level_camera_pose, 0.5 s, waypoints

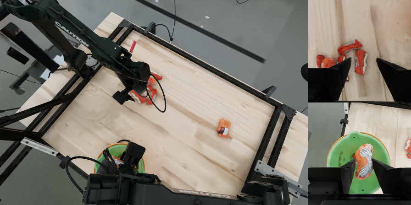R -114 547 -59, -40 90 18, 41 0 91, 40. L -70 639 229, 28 93 -25, -66 0 -75, 59. Camera 703, 0 96 29, 100 0 0
R471637235460590518541500591040 L483660307528593475434500425059

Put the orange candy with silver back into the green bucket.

R470645235465592516540499591000 L483662309528592474433500426060
